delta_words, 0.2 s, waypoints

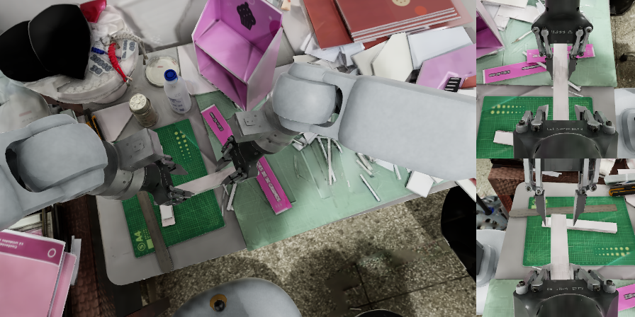R -39 659 175, -48 86 -18, -34 0 94, 31. L -103 624 152, 37 92 13, 34 0 -94, 46. Camera 766, 0 95 31, 100 0 0

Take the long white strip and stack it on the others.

R right 0 close 12 L right 8 down 13 away 2 tipaway 0 open 1
